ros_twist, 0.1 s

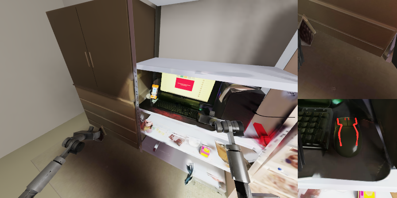R 645 -431 144, 78 -39 -49, -44 -90 2, 72. L 664 438 -29, 80 -1 -61, -2 -100 -1, 72. Base. Camera 77 1 630, 86 0 -50, 1 -100 0

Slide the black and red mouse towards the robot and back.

right_twist: {linear: {x: 0.204, y: -0.088, z: -0.145}, angular: {x: 0.07, y: 0.16, z: 0.16}}
right_gripper: {position: 0.072}
left_twist: {linear: {x: 0.000, y: 0.000, z: 0.000}, angular: {x: 0.00, y: 0.00, z: 0.00}}
left_gripper: {position: 0.072}
cmd_vel: {linear: {x: 0.003, y: 0.000}, angular: {z: 0.01}}
